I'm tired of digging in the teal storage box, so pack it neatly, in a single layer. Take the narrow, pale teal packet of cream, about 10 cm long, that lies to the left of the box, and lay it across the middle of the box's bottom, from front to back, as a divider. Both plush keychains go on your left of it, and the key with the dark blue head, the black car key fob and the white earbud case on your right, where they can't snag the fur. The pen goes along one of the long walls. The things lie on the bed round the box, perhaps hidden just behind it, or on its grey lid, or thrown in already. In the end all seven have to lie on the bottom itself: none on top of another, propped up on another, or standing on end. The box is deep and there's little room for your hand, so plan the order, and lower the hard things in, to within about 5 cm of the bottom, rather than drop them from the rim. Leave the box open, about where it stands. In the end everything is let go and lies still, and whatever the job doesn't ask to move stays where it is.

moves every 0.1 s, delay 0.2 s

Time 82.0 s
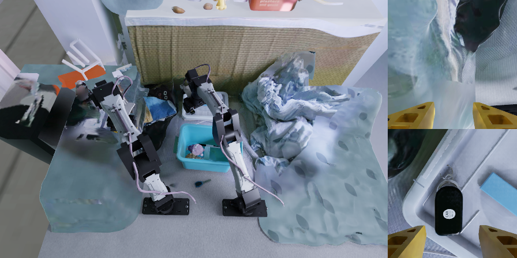C560 R498734425483597517582504556046 L431694365501600501599499488032

R494510503
R495508502
R496507502
R496510500
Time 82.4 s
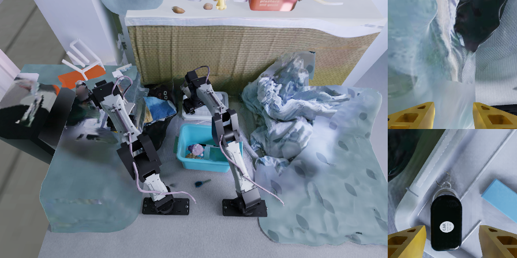C560 R497737426483597517583505556046 L431694365501600501599499488032

R497513498
R498516495
R499515493497499500500
R499513493497499500500
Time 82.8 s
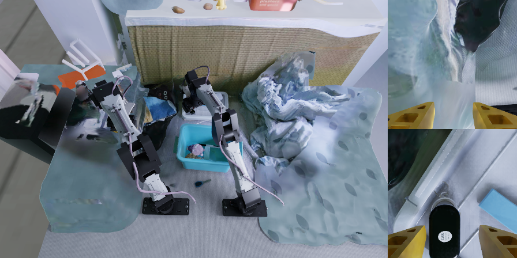C560 R496738428482596520583504556046 L431694365501600501599499488032

R499509494497499500500
R498507495
R498507495
R498506495
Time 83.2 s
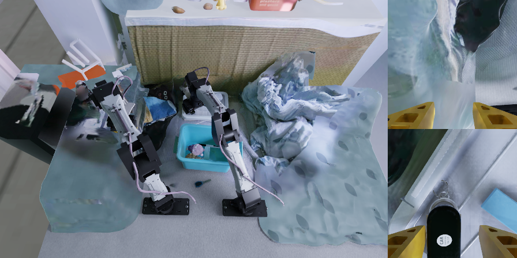C560 R497740427482597519583504556046 L431694365501600501599499488032

R498506495
R498506496
R498504497
R499503498
R499502498
hold
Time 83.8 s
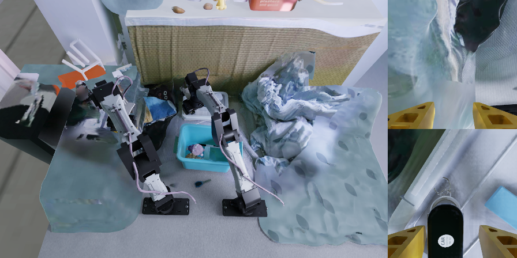C560 R497741426482597517583505556046 L431694365501600501599499488032

hold
R499498501
R499498501
R499498501
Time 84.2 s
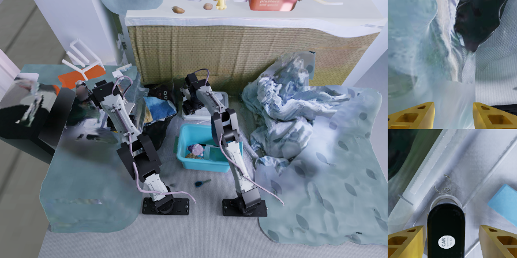C560 R497742426482597516583506556046 L431694365501600501599499488032

R499498501
R499498501
R499498501
R499498501
R499498501501500500495
R499498501501500500495
R499498501501500500492
R500498501501500500492
R500499501500500500492
R501499500500500500492
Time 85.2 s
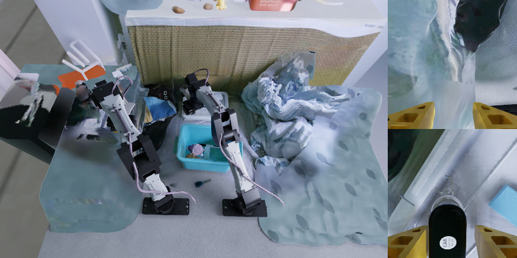C560 R496742426482597517583506556037 L431694365501600501599499488032

R501499500500500500492
R501499500500500500492
R501499500500500500492
R501499500500500500495
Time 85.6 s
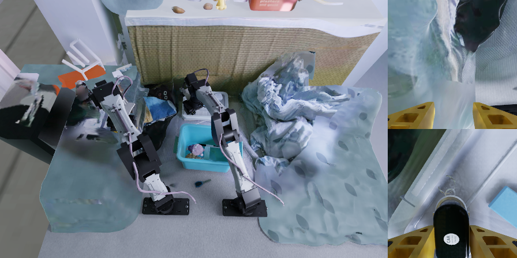C560 R496742426482597517582506556027 L431694365501600501599499488032

R500499500500500500495
R500499500500500500506
hold
hold
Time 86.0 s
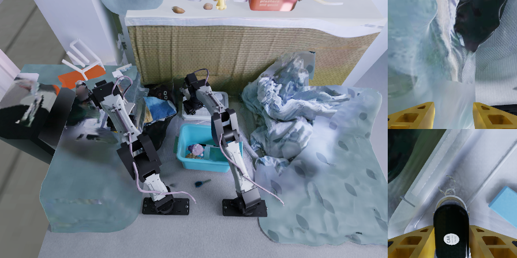C560 R496742426482597517582506556027 L431694365501600501599499488032

hold
R500495501
R500492502
R499487504
R499485504
R500480500
R502475497
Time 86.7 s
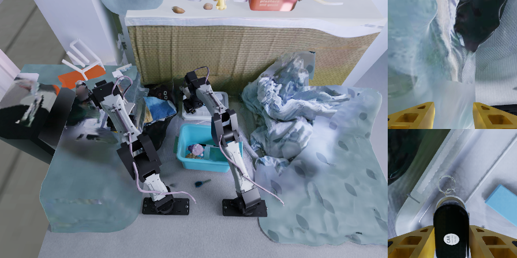C560 R496737426482597516582506556027 L431694365501600501599499488032

R505468489
R507459482
R511445469503501502500
R513432462505502503500
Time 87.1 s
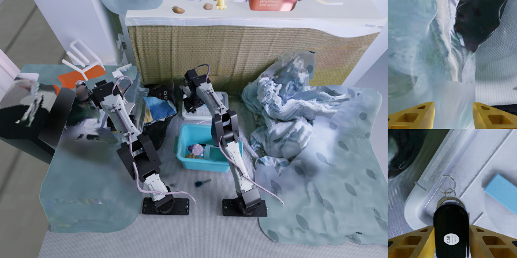C560 R498734423484598513583506556027 L431694365501600501599499488032

R514430455505503503500
R514436453504504503500
R514444451502504502500
R515449449500504501500
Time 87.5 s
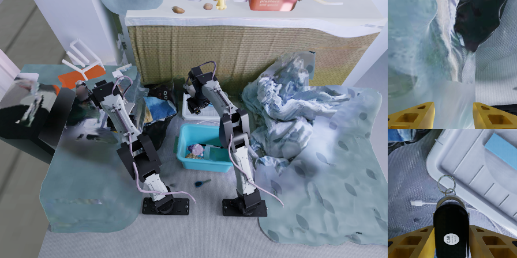C560 R504714408483597515583506555027 L431694365501600501599499488032

R516451448500505501500
R516450449501505502500
R517449448501505502500
R517450448501505501500
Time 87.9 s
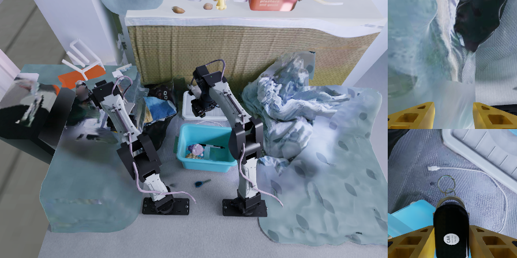C560 R509699392483598513585508552027 L431694365501600501599499488032

R514458454500508502500
R512465461499511503500
R509477474497517504500
R505484484496522506500
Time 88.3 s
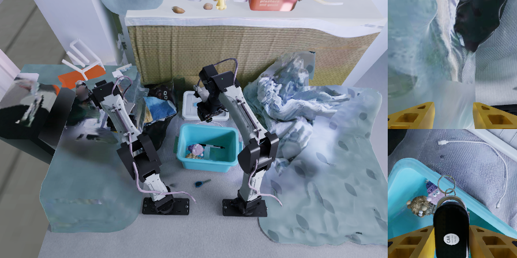C560 R514686378483598513587509548027 L431694365501600501599499488032

R501488492496526507500
R501488494496527508500
R502490494496528508500
R502492493496529508500
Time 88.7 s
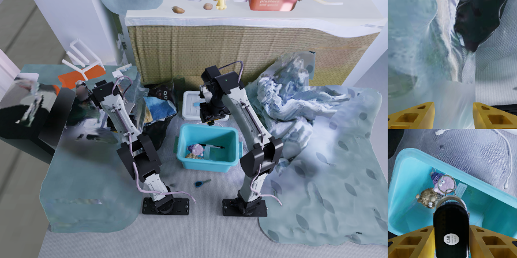C560 R515683373483598510595514527027 L431694365501600501599499488033

R505500486496527507500
R508509480494525506500
R511519474494518503500
R512524471495512502500
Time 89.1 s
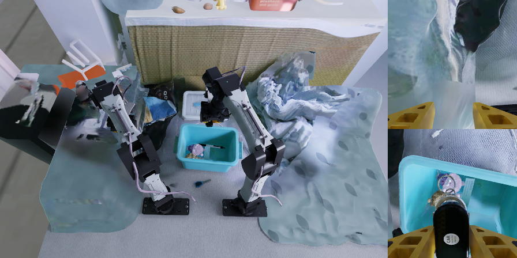C560 R515684370480598509598520503027 L431694365501600501599499488033

R513527469496507500500
R510518477498504500500
R510518478499503500500
R510523476499503500500
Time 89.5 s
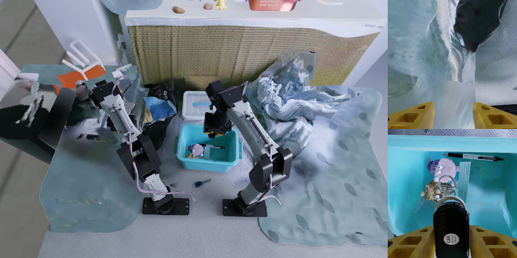C560 R519693361481598504598519493027 L431694365501600501599499488033

R512528470497503499500
R509520478498502499500
R506520485
R503522490
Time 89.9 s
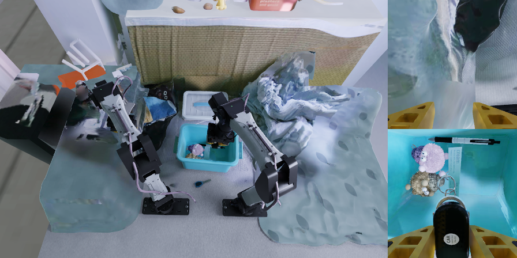C560 R522701354483598501598518491027 L431694365501600501599499488033

R504523489
R503517490
R502514493
R502512495
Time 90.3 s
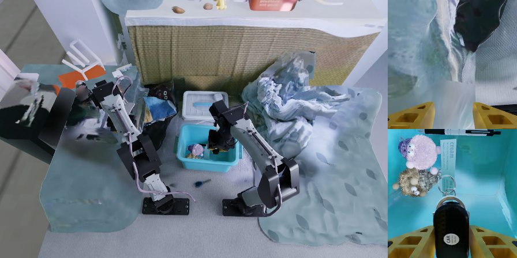C560 R523708352483598501598518491027 L431694365501600501599499488033

R502512496
R502511496
R502510496
R502510496
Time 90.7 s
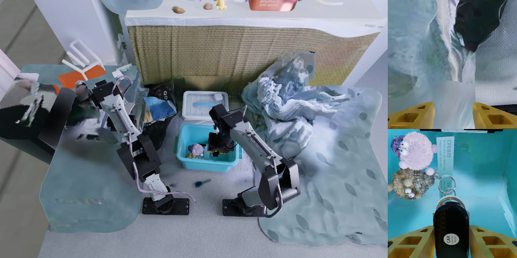C560 R523712351482598502598518491027 L431694365501600501599499488033

R502509496
R502507497
R502505497
R502503497
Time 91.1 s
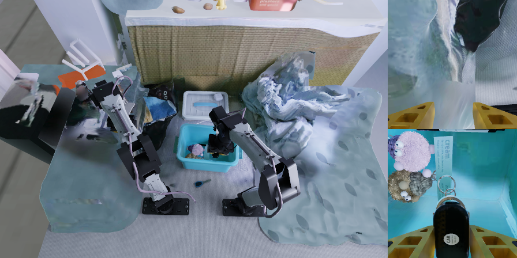C560 R523714351482598501598518491027 L431694365501600501599499488033

R502502496
R502502497
R502502497
R501501498
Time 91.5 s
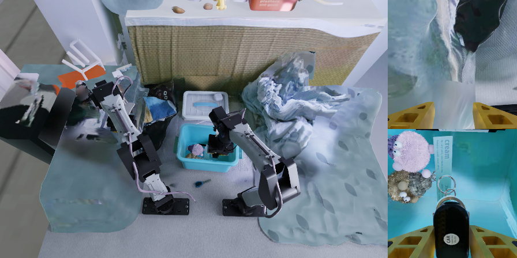C560 R523715351482598502598518491027 L431694365501600501599499488033

hold
hold
hold
hold
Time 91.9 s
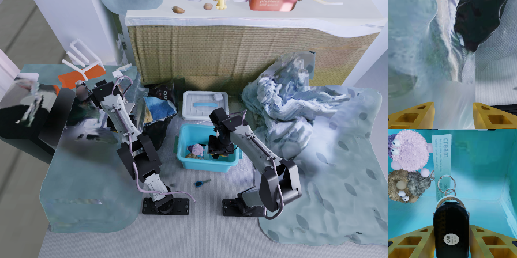C560 R523715350482598502598518490027 L431694365501600501599499488033

hold
R500507500
R500514500
R501526499
R501534499
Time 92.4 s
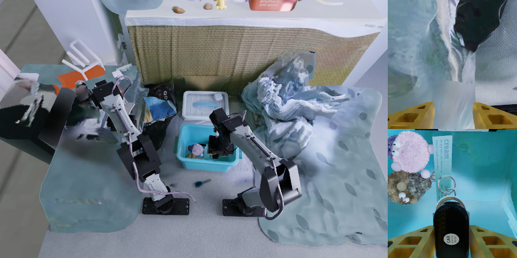C560 R523717351481598503598519491027 L431694365501600501599499488033

R502537498
R502535497496500498500
R503531496496500498500
R503521497496501498500
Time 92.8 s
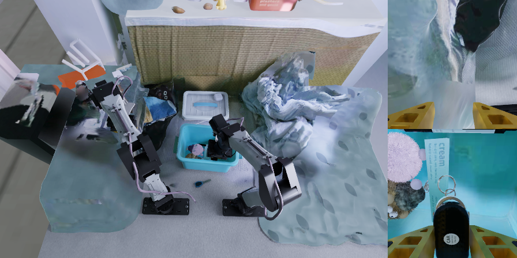C560 R523726351480598505598520491027 L431694365501600501599499488033

R502518497497500498500
R501517499
R502518498497500499500
R502516497497500498500
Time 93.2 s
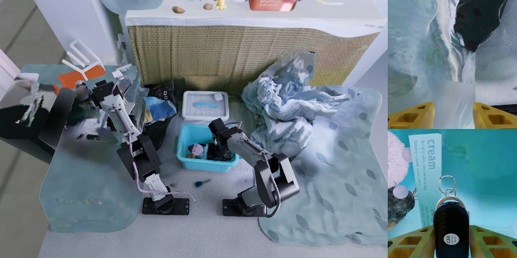C560 R523732351481598505598520491027 L431694365501600501599499488033

R502514498497500499500
R502514498497500499500
R502514498497500499500
R502514497497500498500
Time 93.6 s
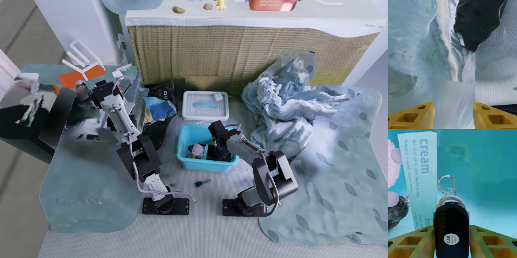C560 R523737351481598505598520491027 L431694365501600501599499488033

R502510498497500498500
R502507498497500498500
R502506498
R502505499
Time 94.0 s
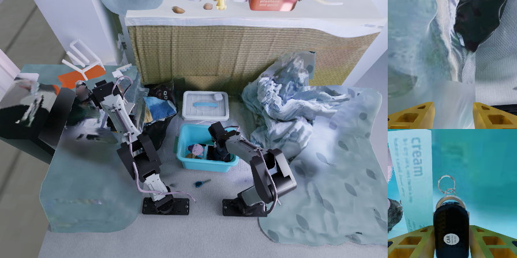C560 R523739351481598504598519491027 L431694365501600501599499488033

R502505499
R502505499
R501504499
R501502500
hold
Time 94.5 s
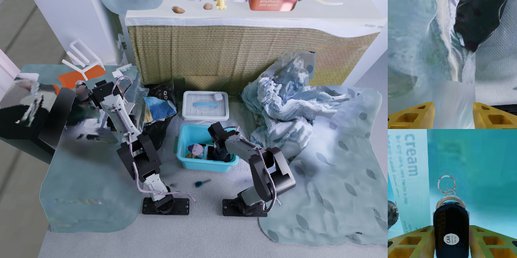C560 R523740350482598502598518490027 L431694365501600501599499488033

hold
hold
hold
R500499501500500501514
R500499501500500501508
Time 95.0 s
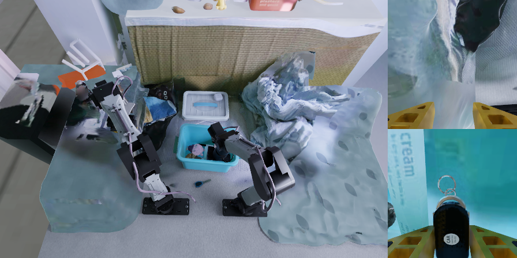C560 R523740350482598502598518490027 L431694365501600501599499488033

hold
hold
hold
hold
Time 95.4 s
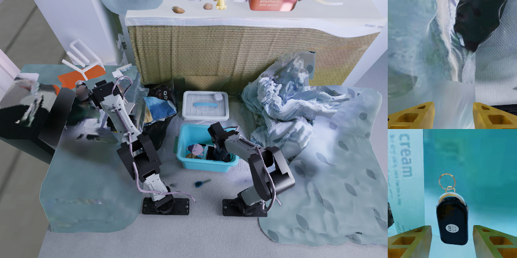C560 R523740350482598502598518490035 L431694365501600501599499488033

hold
R499491502
R499483503
R498470506
R496461511504500501500
R495455513506500502500
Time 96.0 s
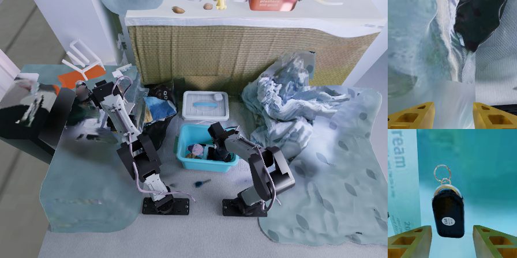C560 R524739348484599498598515490035 L431694365501600501599499488033

R496454513506501502500
R499454522510500499500
R501453532514499496500
R505451545519499492506
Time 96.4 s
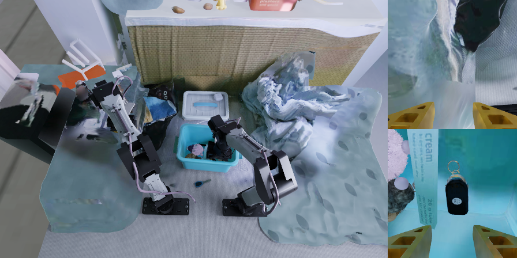C560 R523726351484599499598516490035 L431694365501600501599499488033

R509451552522498489506
R512455555523498486507
R514459554522499483500
R515469552519499484505
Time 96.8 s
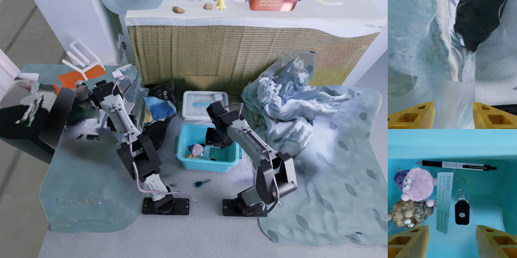C560 R523712364489598517599512494042 L431694365501600501599499488033

R514476550516500486500
R512483544513499489500
R512490544510500491500
R512496545508500493500
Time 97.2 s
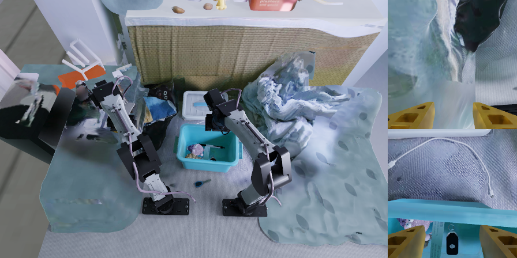C560 R525704381501593536600499498047 L431694365501600501599499488033

R511500547507500495500
R510504546506500495506
R508504545506499496506
R508505545506499496500
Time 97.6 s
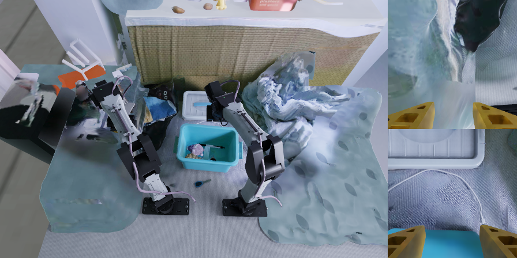C560 R528706395506591541600495497050 L431694365501600501599499488033

R508506545505500496500
R508506546505500496500
R508506546505500497500
R509506546506500497505
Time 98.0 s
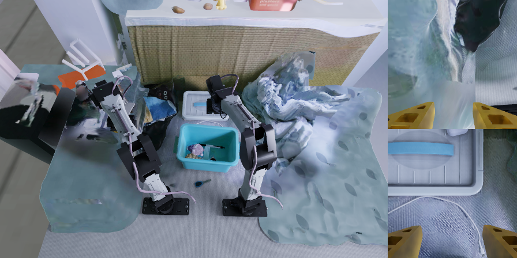C560 R529711409508589544600493498053 L431694365501600501599499488033

R509506546506500497505
R508506545505500496500
R508507545505500496500
R508507546505500496500
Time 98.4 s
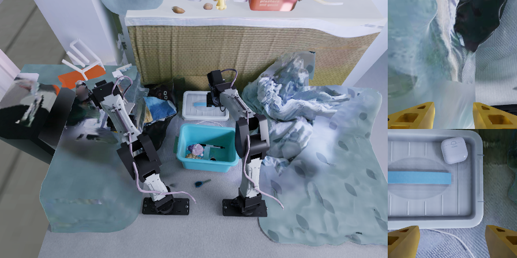C560 R531716423509587548600491498057 L431694365501600501599499488033

R509506543505500497500
R508502532505500497500
R507501527504500497505
R505499526504501498505
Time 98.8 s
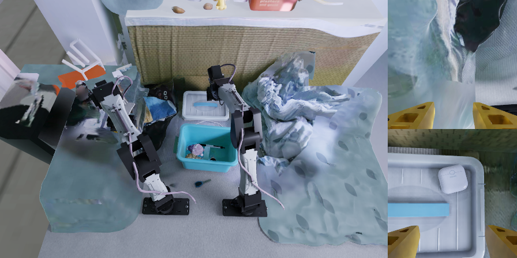C560 R532721436511586550599489498057 L431694365501600501599499488033

R505500525504501498500
R506502520502501498500
R507502516502501498500
R506500514502501498500
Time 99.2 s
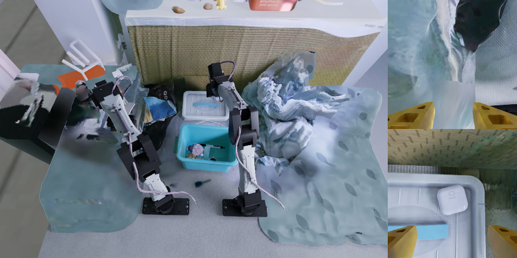C560 R532722443511584553599488499062 L431694365501600501599499488033

R506499513502501498500
R505499513502501498500
R505501512
R506502511
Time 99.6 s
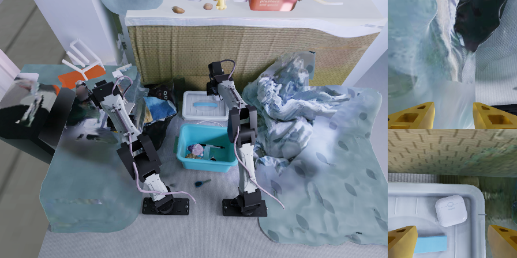C560 R532722446511583554599487499062 L431694365501600501599499488033

R506500508
R505499505
R504497504
R504497504
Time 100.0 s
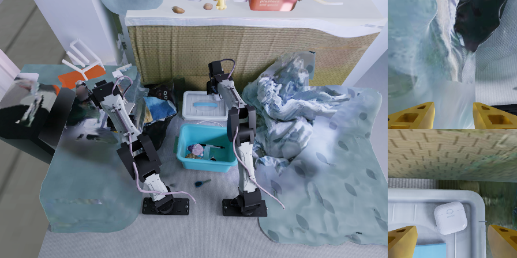C560 R533723448512583554599487499062 L431694365501600501599499488033

R504498504
R504499504
R504499503
R503500501
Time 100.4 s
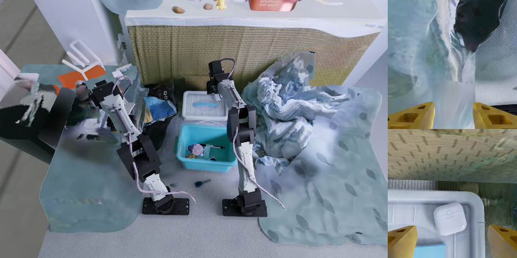C560 R533723448512583555599487499062 L431694365501600501599499488033

hold
hold
hold
hold
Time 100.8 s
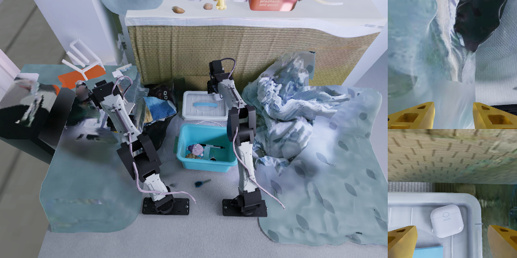C560 R534723449513583555599486498062 L431694365501600501599499488033

R500506501501497500500
R500512501501493500500
R500523499500487500500
R500531493498483499500
R498526492499486500500
